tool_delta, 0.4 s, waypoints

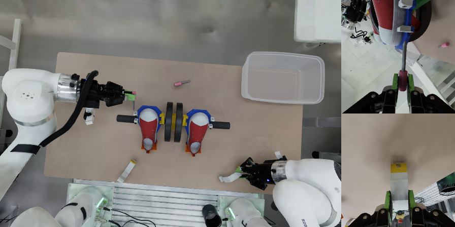R 304 757 -224, -44 86 -24, 49 1 -87, 26. L -141 612 95, 92 39 -4, -28 72 63, 12. Camera 819, 0 100 5, 100 0 0

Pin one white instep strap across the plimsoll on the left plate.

R445500404500500500474 L500500500500500500488
